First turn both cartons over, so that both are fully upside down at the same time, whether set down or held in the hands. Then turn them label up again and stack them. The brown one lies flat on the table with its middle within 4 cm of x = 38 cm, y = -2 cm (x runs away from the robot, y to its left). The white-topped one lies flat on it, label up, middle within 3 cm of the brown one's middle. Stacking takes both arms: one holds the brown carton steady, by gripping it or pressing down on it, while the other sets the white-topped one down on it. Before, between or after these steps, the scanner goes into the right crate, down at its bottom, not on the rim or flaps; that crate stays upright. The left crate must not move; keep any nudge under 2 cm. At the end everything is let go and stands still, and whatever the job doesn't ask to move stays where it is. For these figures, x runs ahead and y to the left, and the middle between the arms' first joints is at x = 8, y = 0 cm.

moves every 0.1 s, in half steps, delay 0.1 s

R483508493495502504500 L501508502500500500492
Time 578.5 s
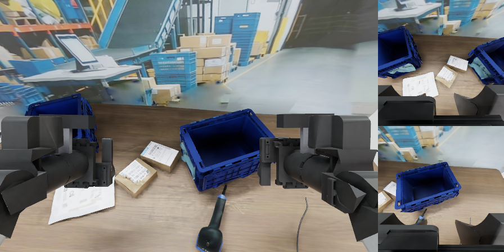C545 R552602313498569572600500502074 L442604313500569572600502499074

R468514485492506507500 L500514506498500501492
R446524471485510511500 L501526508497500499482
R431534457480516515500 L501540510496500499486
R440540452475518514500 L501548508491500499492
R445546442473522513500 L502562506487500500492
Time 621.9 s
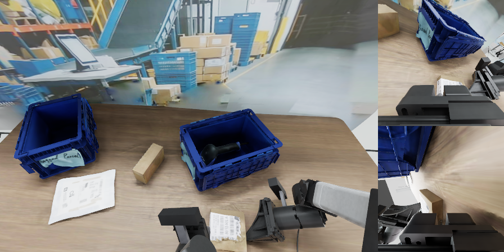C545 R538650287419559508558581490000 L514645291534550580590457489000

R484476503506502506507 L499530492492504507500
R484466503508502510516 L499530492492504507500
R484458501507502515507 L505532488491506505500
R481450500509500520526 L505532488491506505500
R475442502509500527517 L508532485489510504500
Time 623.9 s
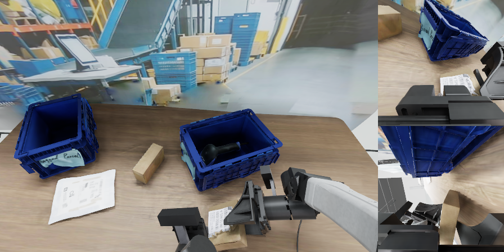C545 R525633290411544511544590495074 L513646292532551580591459490000

R500522494497502484482 L505524490492506502500
R499522492498500482475 L505524490492506502500
R501524489498500482488 L505524490492506502500
R501524489500498479470 L504522492493506504500
R497518490501498483482 L504520492495506504500
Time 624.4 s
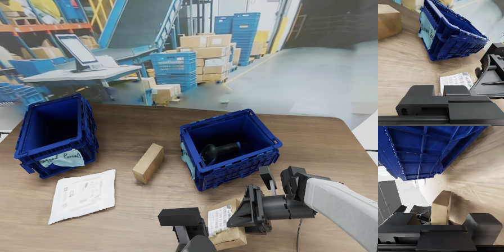C545 R526636290416552510552585491034 L513647291532551580591459490000

R495514491501498483468 L504512494496504501500
R491510490500500487474 L503508495
R492508490500500487474 L503508495
R492508490501500489474 L503506497
R492508490499500492490 L503506497
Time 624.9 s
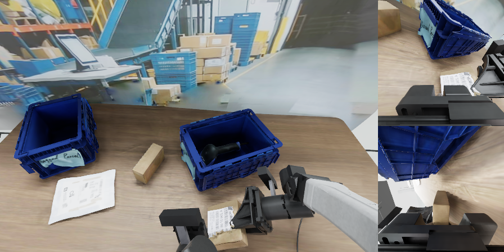C545 R527638290419558510557581491027 L513648291532552579591460490000

R492508490499500492490 L503506497
R492508490500500494490 L503506497
R492508490500500494490 L503506497
R492508490500500494490 L503506497
R492508490500500494490 L503506497
R492508490500500494490 L503506497
R493508492498500494490 L503504497
R493506492 L503502497
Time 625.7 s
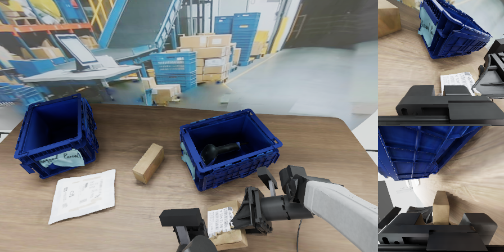C545 R527639290420559511559580492027 L513649291531553579591460490000

R496506493 L503500497
R496506493 L505500496
R496506493 L505500496
R498494492 L498486492
R501482491 L490472489
R506458492 L477446482
R512436492 L462422474
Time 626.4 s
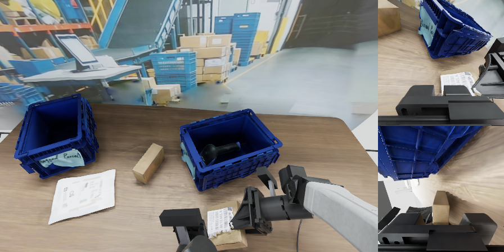C545 R527638289421560510560580491027 L512647290533554578591460489000

R518430492496508495490 L449410493503502501514
R522436489495516491490 L439414512506502504510
R518452486493518492490 L443444519504502511509
R518468486489526491490 L431468535504504520515
R516484484487530492490 L430480544508508525524
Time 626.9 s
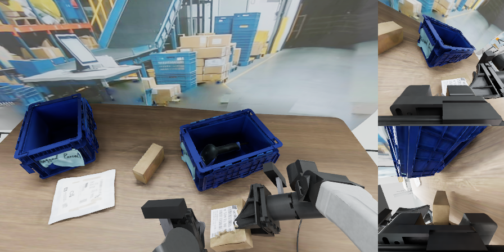C545 R528629287425565514563576485027 L508631291539548578587454485021

R513494481485534492490 L427476553510510524509
R515500489489536493490 L427468555516512524516
R517502501493538492490 L430460556518514524520
R518502509497538490490 L431460554520516523510
R519502515501538491490 L429464554521516525515
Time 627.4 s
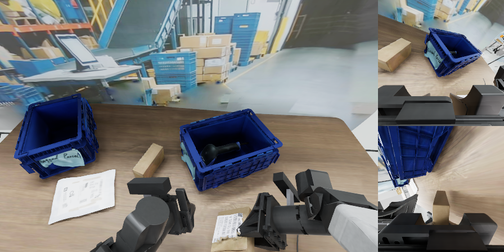C545 R529630283432570521563570467027 L496629302537548579590462481051

R521502520504540492490 L427468553523516524518
R522502522506540494490 L427470553523516524509
R524500528509540495490 L425476554523514526505
R525496532511540496490 L425480554521514527508
R526494534512538498490 L425490554519514527505
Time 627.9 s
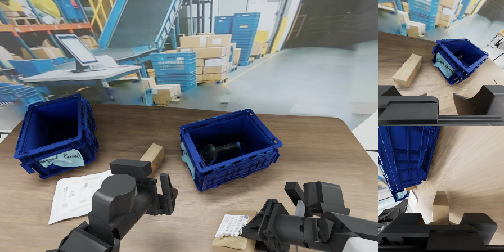C545 R531631284442574535557567453027 L482626313538545581592473472072

R527492538516538499490 L421500549516514529500
R528490539518538498490 L418504546516514529500
R528488539518538498490 L419504543516514529500
R531480543521536500490 L416506540515512527500
R532478546523536501490 L414506539515512527500
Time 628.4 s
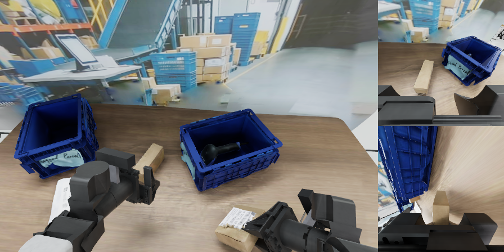C545 R534632288453572552547570446027 L467629321538545581592485464075

R531476545524534503490 L415508536515512527500
R534468548530536503490 L441500525513510521500
R538460551535540505490 L468492517512508517500
R543448553540542506490 L485486511510504511500
R543438555542542507490 L487486511508500510500
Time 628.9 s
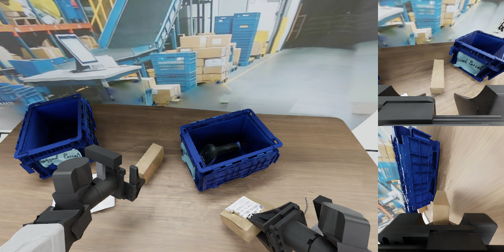C545 R539628294467561572531579448027 L457631325540545580591494458075

R544428551547540510490 L482488510508498510500
R543422547549538509490 L482490510505496509500
R544416538550536511490 L482490508505496509500
R543410534551532513490 L482492508505496509500
R540410527551530513490 L482492508505496509500
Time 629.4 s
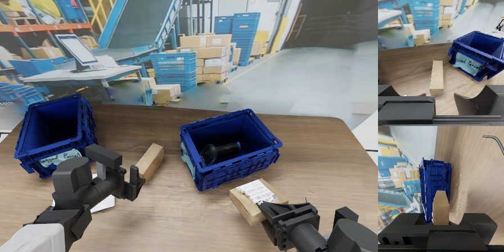C545 R544619300480541589516591462027 L457631325541544580590495457075

R536416520546524512490 L482492508505496509500
R530424514541520510490 L482492508503496510500
R524440509531514505490 L482492508503494510500
R521448506526512502490 L483494507502494508500
R520454504523510501490 L485498505502494506500
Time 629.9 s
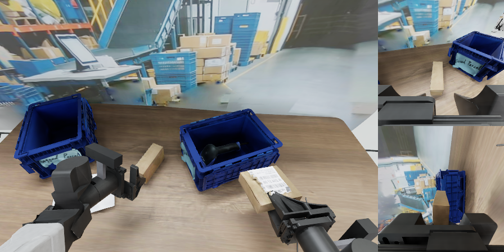C545 R547609303489519598504598481026 L457630326541543580590496456075

R520458502521510501490 L482498504500494506500
R519462500520510502490 L484498503500494506500
R517462501519510500490 L484498503500494506500
R517464501519510500490 L484498503500494506500
R517464501519510500490 L484498503500494506500
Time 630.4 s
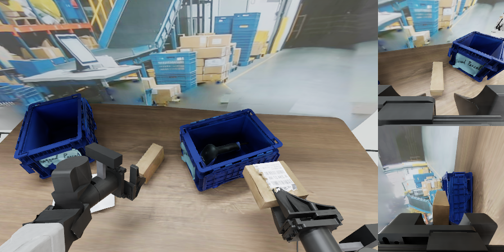C545 R549604303493510599500600490026 L457630326541543580590496456075

R515472499516506499490 L484498503500494506500
R513476500513504496490 L486498502500494506500
R510480499509504495490 L487500500499496504500
R508484499507504496490 L491504499
R508486499506504494490 L492504496
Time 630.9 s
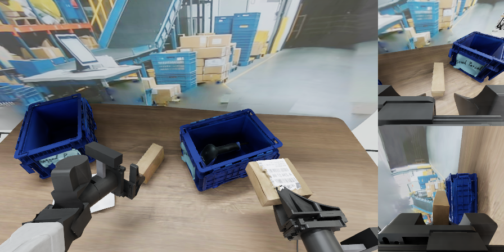C545 R550601303495504600498600495026 L456629327540543581590498456075

R509488501504502494490 L492504496
R509490501504502494490 L492504496
R508490499504502494490 L492504496
R506488500504502494490 L492504496
R506490500504502494490 L492504496
R506490500504502494490 L494504496
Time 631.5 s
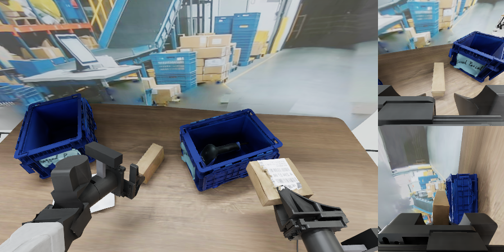C545 R550601303495504600498600496026 L456629327540543581590499457075

R508490499504502494490 L497504497
R508490499504502494490 L499502496
R506488500504502494490
R506490500504502494490
R506490500504502494490
R506490500504502494490
R508490499504502494490
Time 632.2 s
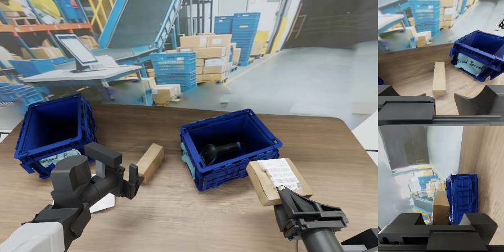C545 R550601303495504600498600496026 L455630326539544581591499458075

R508490499504502494490
R506490500504502494490
R506490500504502494490
R506490500504502494490
R506490500504502494490
R506490500504502494490
R506490500504502494490
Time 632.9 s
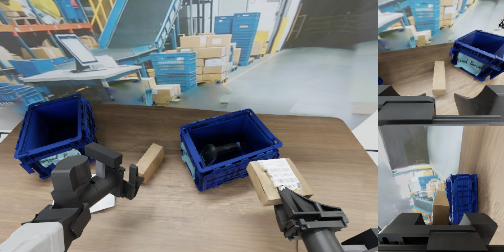C545 R550601303496504600498600496026 L455630326539544581591498458075

R504490501504500494490
R502492499
R498494501
R496496501
R496498501
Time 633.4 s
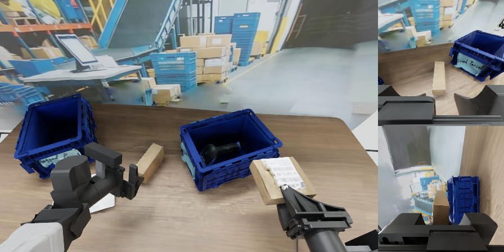C545 R551600303497502600499600498026 L455630326539544581591499458075

hold
R496500499
R496500499
R496500499
L500510506
L502520512
L504534526500498500500
L506548538
L510552543
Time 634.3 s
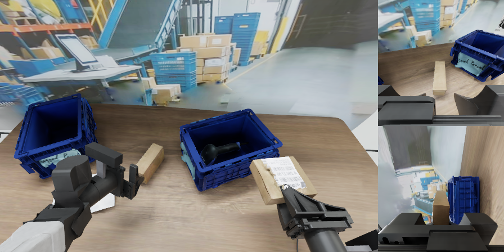C545 R551599303497502600500600498026 L455632327538545581591499458075

L513538546
L520520548508500499500
L526512553510500499500
L527514550510500497500
L526520546508500498500
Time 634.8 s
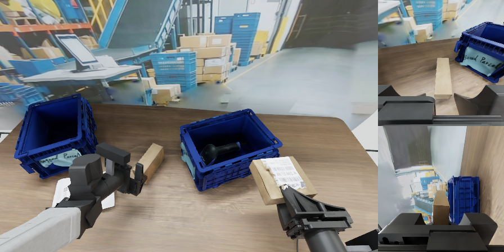C545 R551600303497502600500600498026 L455640333536547581591499459075

L522516535505500496500
L521508525505500496500
L518502517504500494460
L518502515504500494460
L517504513503502495460
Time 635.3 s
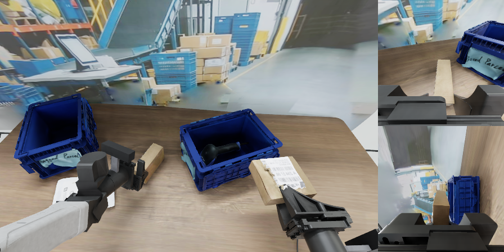C545 R551600303496502600500600498026 L456641337536546581591501460051

L517506513503502495460
L517506513503502495461
L517506513503502495461
L517506513503502495490
L516490512503502495490
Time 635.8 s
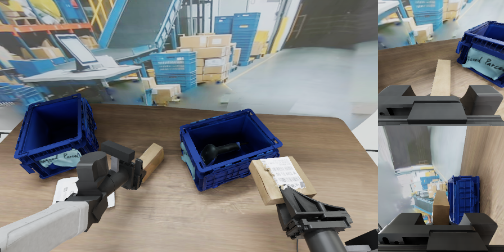C545 R551600303496502600500600498026 L456641337535546582592501460041

L515476506
L509446495
L503422489
L501426485
L488420477507494496490
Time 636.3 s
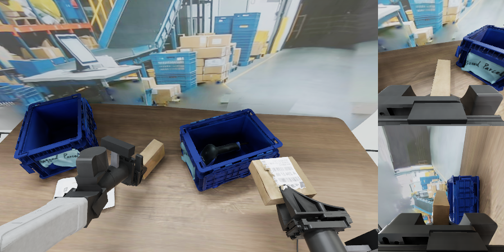C545 R551600303496502600500600498026 L457635338536544582591501460041

L472430465509486495490
L467446458506484494490
R501500502500500481490 L456452449510480492490
R500500500502500460490 L445464442510474492490
R500500500502500453490 L450480445508476493490
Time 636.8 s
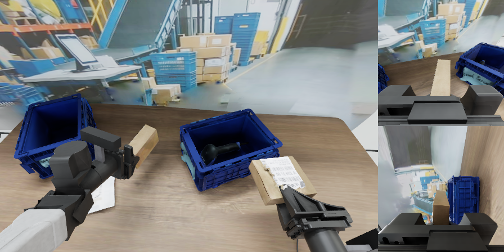C545 R551599303496502600504600498026 L454619335532533589594503465041

R502504499502502428490 L449470445515474493490
R502508499503502405490 L447460446520474491490
R500508500503502411490 L453464452521476493490
R506510500503504405490 L454458456525476492490
R511514501501506405490 L459460459525478494490
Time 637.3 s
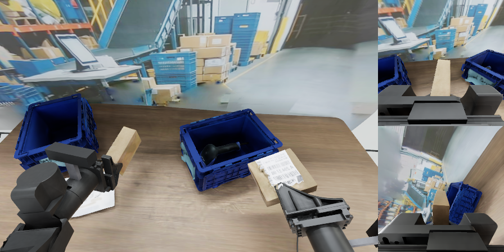C545 R549598303494501600547588502026 L445612326519524595598503480040

R513516500501508407490 L460468456523478493490
R515512501501508430490 L469476468517482494490
R517512501501508439490 L474480473515486495490
R517510501501508445490 L477488474515486495490
R513506500500508449490 L476494470513486496490
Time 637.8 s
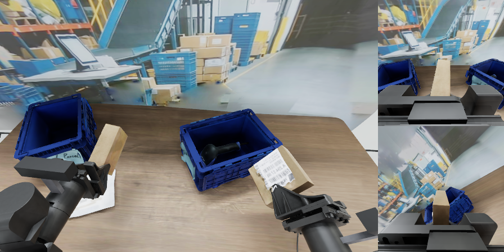C545 R549599303494502600584554504026 L439606320509511599600502491040

R513502500502506455490 L479492473513488496490
R515500499502508461490 L480490477511490496490
R515500501503508465490 L482490478511490496490
R511500501502506466490 L482494478511490496490
R511498501502506468490 L484496478511490496490
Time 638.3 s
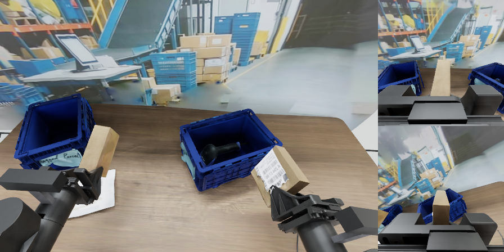C545 R549600303494502600594535504026 L436604317505506600600501495040

R511498501502506474490 L486500483510492497490
R510498499504506440490 L489500487506494473490
R508500499505506406490 L491502490504494448490
R510498499508506375490 L495502491503496413490
R523496499509510360490 L504502492505500387490
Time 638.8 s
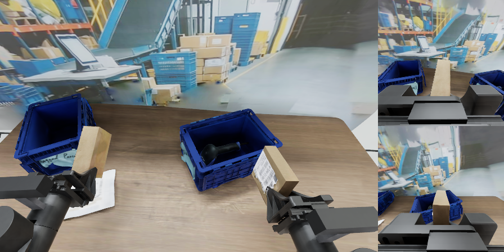C545 R547600303491503600600501508026 L433603315498503600599487502040

R534496500512514351490 L513506496505506368490
R536498501511514347490 L520512496504508358490
R534502502513514345490 L525512494503510354490
R534508502513514345490 L527504491505510353490
R528512501511514351490 L523496493507508361490
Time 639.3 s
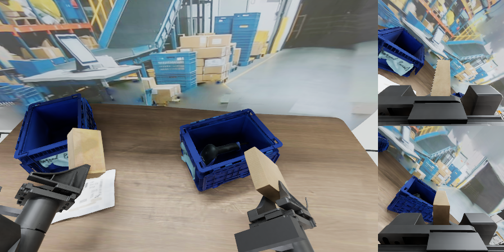C545 R547598302491501600564423507026 L432604315496504600561421506040

R523510501509512360490 L518494492507506367490
R517500501508510403490 L516492491508506407490
R514496498508508441490 L511488490507506443490
R510496497507506470490 L507488489507504470490
R506506498506504485490 L507496489506504485490
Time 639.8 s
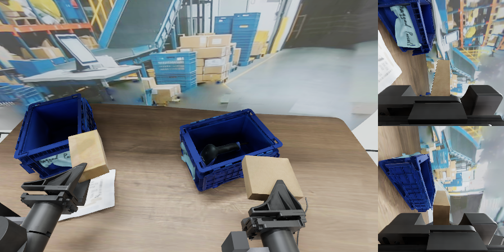C545 R549599303495502600504400502026 L434603316498504600505400504040

R506514498501504491490 L505502490503504491490
R506516498501504496490 L505508490502504493490
R505520496 L505510490
R505520496 L505512490
R506520498 L505514490
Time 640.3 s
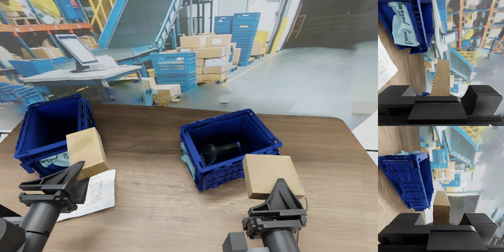C545 R550597303495501600501400501026 L434601316498502600500400502040

R506522498 L505514490
R506522498 L505514490
R505520496 L505516490
R505520496 L505516490
R506520498 L506514492
R504522499 L504510492
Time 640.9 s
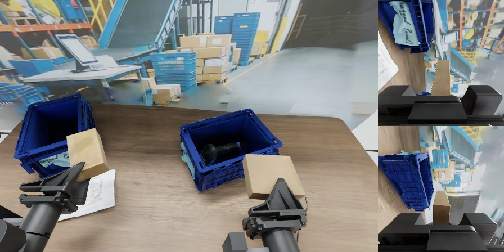C545 R550597303495501600500400501026 L434602315499502600500400502040

R506522498 L504510492
R505520496 L504510494
R505520496 L504510494
R506520498 L504510494
R504522499 L504510494
R504522499 L504510494
R505520496 L504510494
R505520496 L503510495
R506520498 L501506496
R506522498
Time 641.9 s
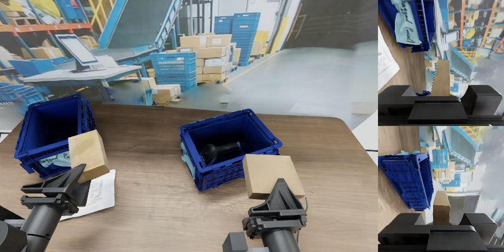C545 R550597303495501600500400501026 L434603315499502600499400502040

R504522499
R505520496
R505520496499504523490 L500500500500500527490
R506520498497504549490 L500500500500500552490
R504522499495504588490 L500500500501500592490
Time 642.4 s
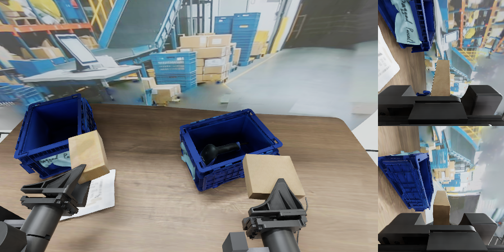C545 R550598303495501600504400501026 L434603314500502600503400502040

R504518499492504618490 L500496500500500622490
R502510499493502639490 L498490501500500643490
R503508497494502649490 L497488505499500652490
R495514497493498654490 L493494504498496656490
R485522499491494654490 L487504504496492657490
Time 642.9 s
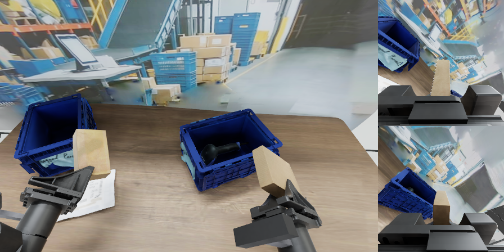C545 R552597303499499600568427500026 L436603314503499600567426498040

R479524499492492656490 L482504502497490659490
R474518498492490658490 L477500501498488661490
R472512497494490657490 L473490500500488662490
R470504497497488659490 L470484499503488663490
R468498498499488658490 L468482498503486663490
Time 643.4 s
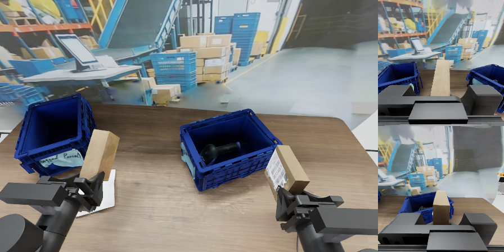C545 R554600303502502600599510497026 L438605314506501600599509494040

R468500498499488660490 L469484495503486663490
R468504500499488660490 L471488495503488663490
R472508499499490660490 L471492495503488663490
R477512501497490652490 L476486497504490654490
R484508501498492644490 L482480497505492646490
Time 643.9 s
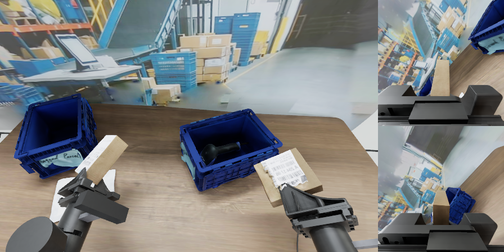C545 R552598303500502600551586498026 L436606314504504600552585494039

R470508493494490599490 L492476494507494605490
R455514485492488559490 L501476491507498567490
R436524477486482528490 L513480487506500538490
R423544470477478514490 L518488486501500523490
R429560470470482505490 L520492483501500515490
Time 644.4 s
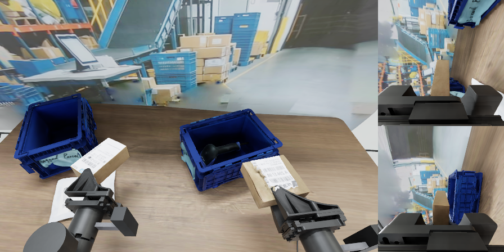C545 R543598300488504599507600497026 L436607314504506600506600494039

R434568473466486500490 L517498482497500511490
R436564472466486498490 L514514479493500511490
R441556475469488495490 L514526479489500510490
R444548476472490492490 L517532480485500511490
R442546477474490492490 L517532480485500511490
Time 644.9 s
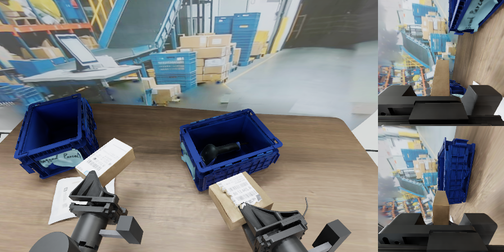C545 R526607294469521593510598482026 L440605311508503600504600497039

R445544478476490491490 L515530481485500511490
R446552488474492492490 L514532479485500511490
R444560497472494492490 L516532478485500511490
R453554503477496493490 L515532481485500511490
R454550515482496495490 L514534479485500511490
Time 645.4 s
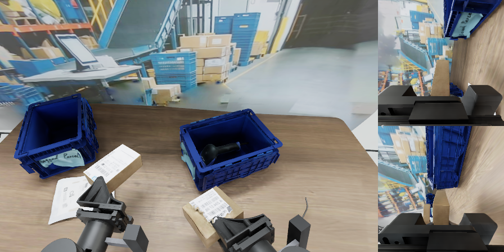C545 R511616288458537582521593469026 L445607308512507599502600493039

R453540530489496499490 L516536478484500509490
R458522533497496503490 L512532479486500509490
R455520536499494504490 L514534479484500509490
R452516539502494508490 L513536477484500509490
R458518539502494508490 L510532480486498509490
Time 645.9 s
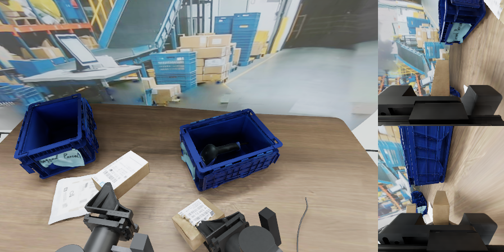C545 R503632291457554573530584455026 L451611305516512598500599488039

R466518532505496509490 L499528485487496506490
R477510526507498508490 L491522490489494506490
R483512525507498508490 L491518490491494505490
R488522521502500506490 L491514490494494506490
R490528520 L491512492494494506490
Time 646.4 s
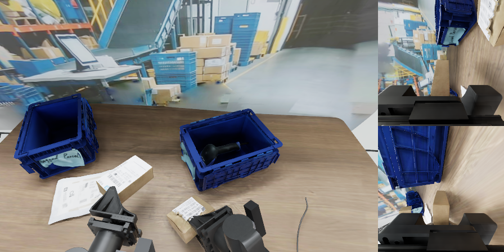C545 R499638295456556570532583453026 L452612304517515597499599485039

R494518515 L493512492494496506490
R499514509 L496514493494496506490
R504514501498502501504 L496512493494496506490
R506516498495502497500 L496512493496496506490
R508520498492502496514 L496512493494498506490
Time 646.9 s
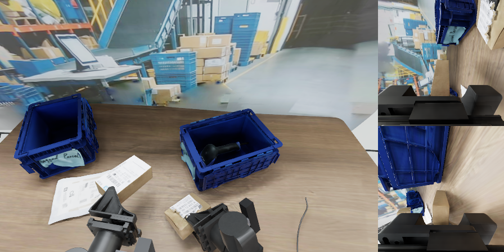C545 R497640297454555570531584455026 L451612304516515598499599485039

R508522498490502495514 L496512493494498506490
R513524487490502495523 L496512493496498506490
R520530477487502494510 L496512493496498506490
R529532461485502492506 L496510493495498504490
R538530450487502492500 L496508493495498504490
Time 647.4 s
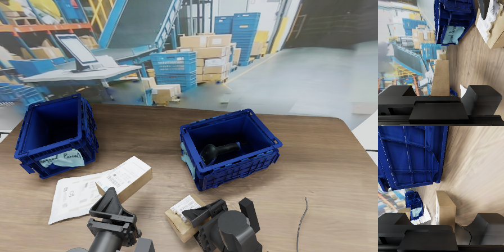C545 R498640297455556569532583453053 L451613304516515598499599485039

R545532439487502494500 L496506495495498504490
R550544433484502490500 L496508495496498506490
R549540431479502488488 L496508495496498506490
R547526430477500488488 L496508495496498506490
R542510440479500488476 L496508495496498506490
